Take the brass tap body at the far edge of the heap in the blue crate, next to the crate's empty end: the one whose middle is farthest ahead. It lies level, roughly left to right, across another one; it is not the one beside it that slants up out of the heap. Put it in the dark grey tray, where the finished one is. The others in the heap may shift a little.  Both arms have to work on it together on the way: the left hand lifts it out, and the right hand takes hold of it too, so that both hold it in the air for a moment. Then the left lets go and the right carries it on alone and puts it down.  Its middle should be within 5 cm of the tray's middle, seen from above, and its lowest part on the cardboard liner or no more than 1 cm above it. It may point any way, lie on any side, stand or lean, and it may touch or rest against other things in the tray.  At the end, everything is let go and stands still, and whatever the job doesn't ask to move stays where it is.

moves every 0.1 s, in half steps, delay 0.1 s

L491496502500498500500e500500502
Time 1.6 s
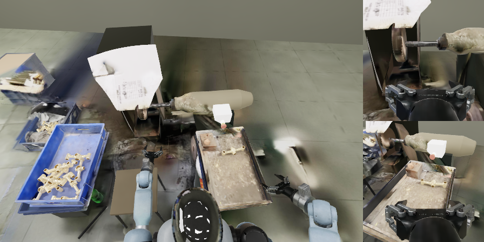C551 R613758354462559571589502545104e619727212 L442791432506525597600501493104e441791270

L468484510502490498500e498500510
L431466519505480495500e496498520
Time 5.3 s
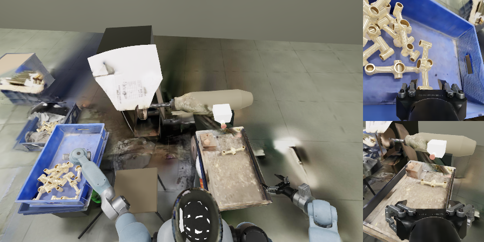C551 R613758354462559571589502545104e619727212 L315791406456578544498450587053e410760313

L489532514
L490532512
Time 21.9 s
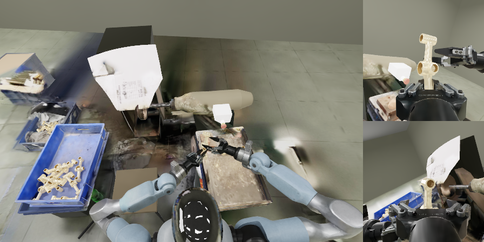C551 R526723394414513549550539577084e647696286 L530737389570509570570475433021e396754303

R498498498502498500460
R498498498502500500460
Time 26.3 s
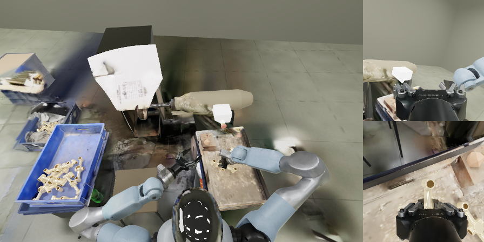C551 R559803394481595524526481595020e619669328 L516724378571509570570475433082e382743290

R550536526507482465490e451498542
R526516511503494484490e478500518
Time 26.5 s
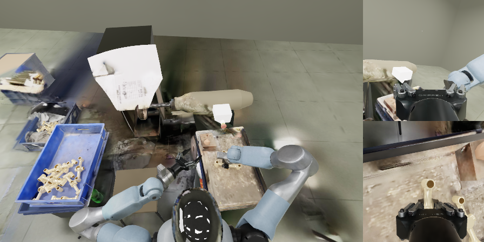C551 R565809397495597526513475596020e612668334 L516724378571509570570475433082e382743290

R513506505
R511502504
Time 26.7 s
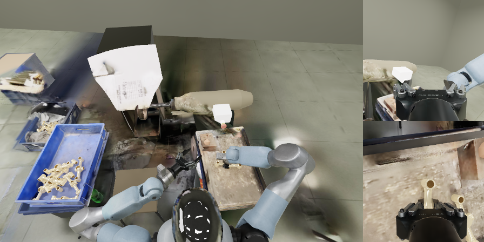C551 R566810398498596526511474596020e610668335 L516724378571509570570475433082e382743290

R510502502
R510504502
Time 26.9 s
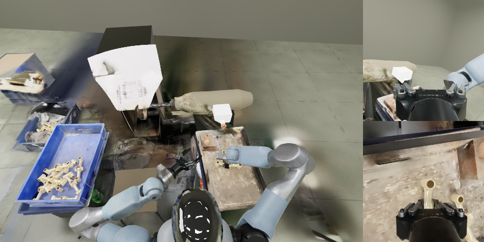C551 R566810398498596526511474596020e610668335 L516724378571509570570475433082e382743290

R510504502
R510502502
R510502502
R510502502
R510506502
R510510502
R506512501
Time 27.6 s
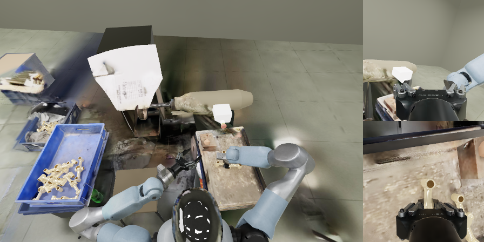C551 R567810398499596526511474596020e610668336 L516724378571509570570475433082e382743290

R506512503e471488515
R504512503e466484516
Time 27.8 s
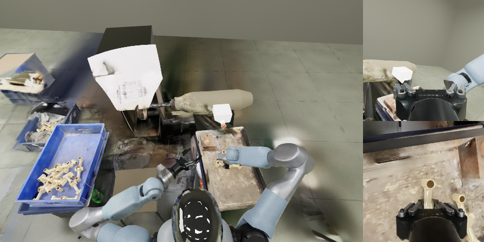C551 R567811398499597526511474596020e609668336 L516724378571509570570475433082e382743290

R509508506
R509508506
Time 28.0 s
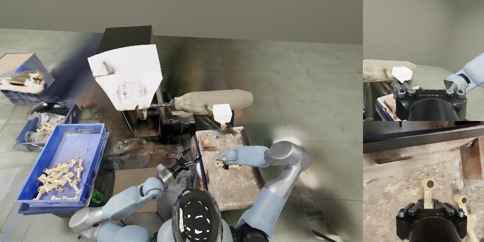C551 R567812398499597526511474596020e606667338 L516724378571509570570475433082e382743290

R506510503
R504512501e477494512
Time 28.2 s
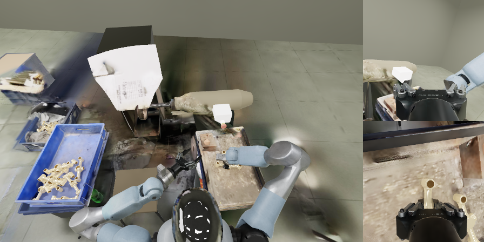C551 R567813398499596526511474596020e606667338 L516724378571509570570475433082e382743290

R504510503e473492513
R507508503
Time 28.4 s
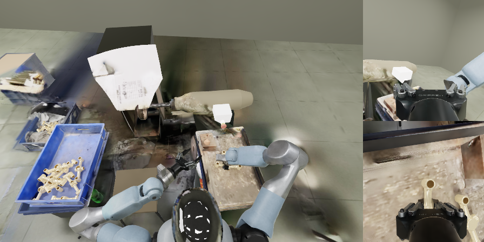C551 R566814398499597526511474596020e604667339 L516724378571509570570475433082e382743290

R509508506
R506512503
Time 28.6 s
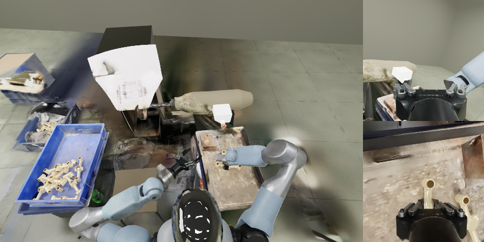C551 R567815398499596526511474596020e603667340 L516724378571509570570475433082e382743290

R506512501
R504510503e484500509
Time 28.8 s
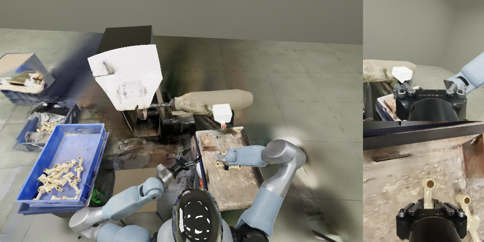C551 R567816398499597526511474596020e603667341 L516724378571509570570475433082e382743290

R504512503e482498511
R506514499
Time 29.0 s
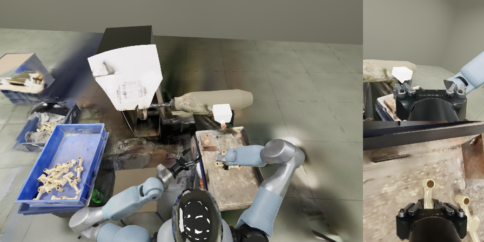C551 R566816399499596527511473596020e601667341 L516724378571509570570475433082e382743290

R500500500500500500490
R500500500
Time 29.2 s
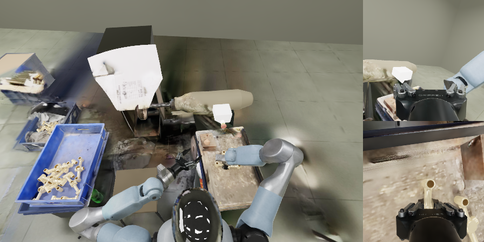C551 R566816399499596527511473596020e601667342 L516724378571509570570475433082e382743290

hold
hold
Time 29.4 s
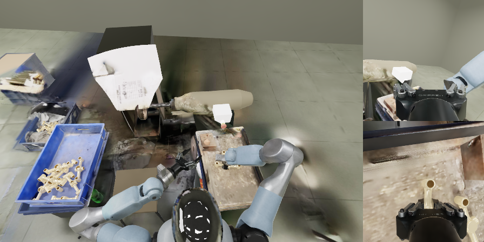C551 R566816399498596527511473596020e600667342 L516724378571509570570475433082e382743290

hold
R502502500500500500521
R502502500500500500521
R502502498500500498518
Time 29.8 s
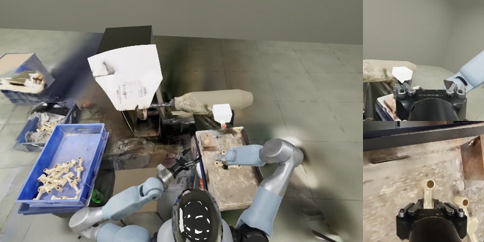C551 R566816400498596527511473596028e600667342 L516724378571509570570475433082e382743290

R503502496500500498506
R503502496
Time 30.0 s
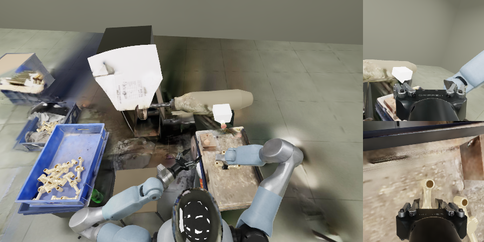C551 R566816400499596528511473596039e600667342 L516724378571509570570475433082e382743290

R503502496
R503502496
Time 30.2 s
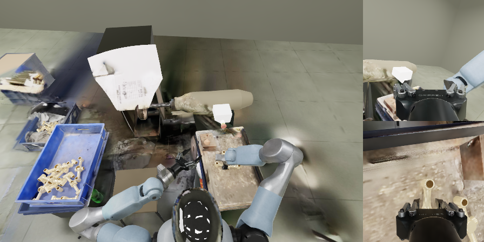C551 R566816400499596528511473596040e600666341 L516724378571509570570475433082e382743290

R503458482500500500507
R504414470500500500507
R504390466500500500512
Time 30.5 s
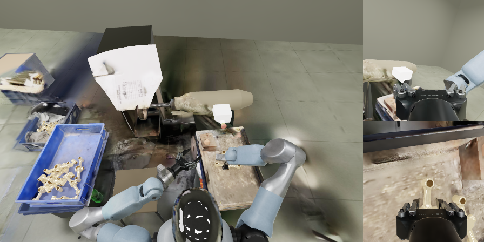C551 R566810398499596528511472595043e602663338 L516724378571509570570475433082e382743290

R505392462498500500508
R505394462498500500512e499418422
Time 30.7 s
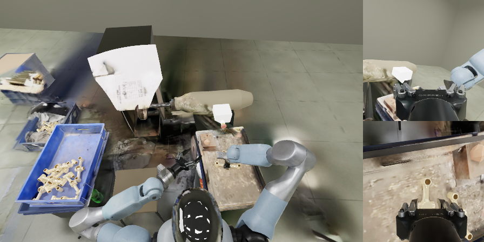C551 R566798395498596528511473596050e603654331 L516724378571509570570475433082e382743290

R505394464500500500508e489418418
R505438476500500498505
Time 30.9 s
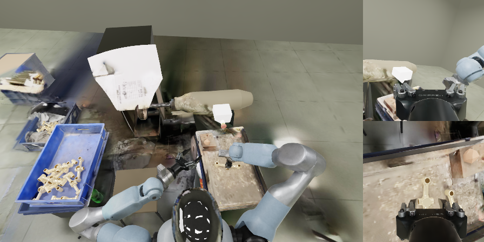C551 R567787392498596527511473596056e604647323 L516724378571509570570475433082e382743290

R504482491
R506506491
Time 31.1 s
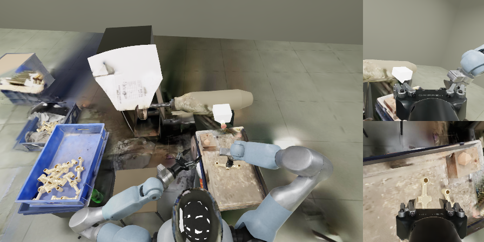C551 R566782391498596528511472595059e603642319 L516724378571509570570475433082e382743290

R505506493
R505506493
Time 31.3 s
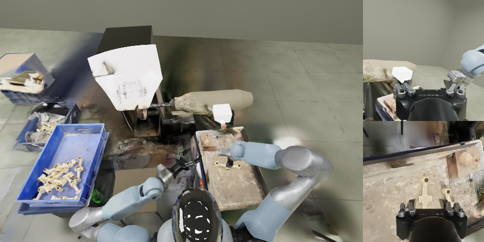C551 R567782391498596528511472595059e603642319 L516724378571509570570475433082e382743290

R503506493
R503504494
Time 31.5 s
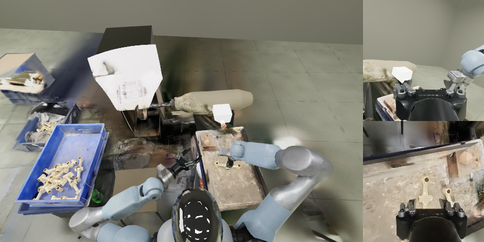C551 R567782390499596528511473596059e603642319 L516724378571509570570475433082e382743290

hold
hold
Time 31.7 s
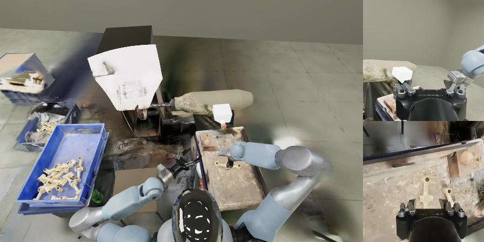C551 R567782390499596528511473596059e603642319 L516724378571509570570475433082e382743290

hold
hold
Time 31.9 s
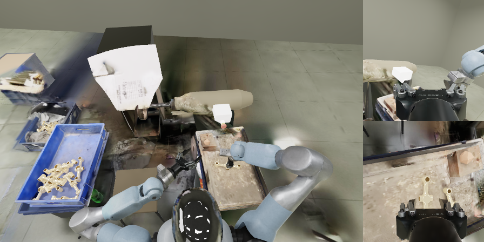C551 R567782390499596528511473596059e603642319 L516724378571509570570475433082e382743290

hold
hold
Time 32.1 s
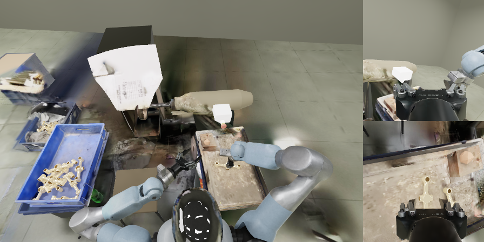C551 R567782390499596527511473596059e603642319 L516724378571509570570475433082e382743290

hold
hold
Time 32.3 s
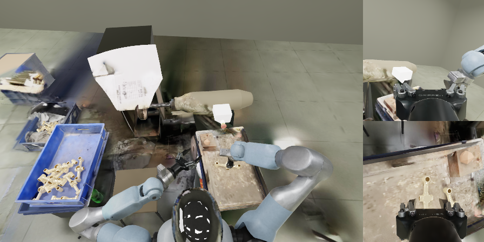C551 R567782390499596527511473596059e603642319 L516724378571509570570475433082e382743290

hold
hold
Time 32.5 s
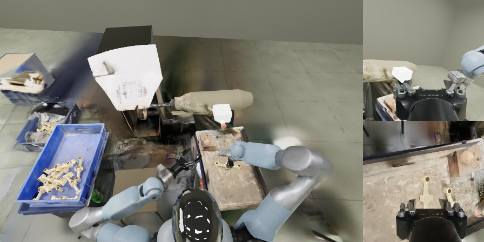C551 R567782390499596527511473596059e603642319 L516724378571509570570475433082e382743290

hold
hold
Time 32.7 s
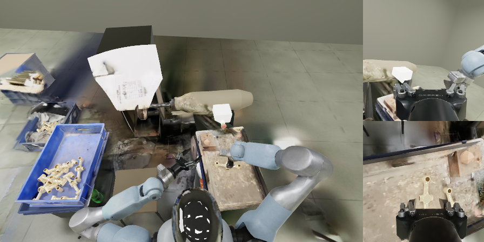C551 R567782390499596527511473596059e603642319 L516724378571509570570475433082e382743290

done
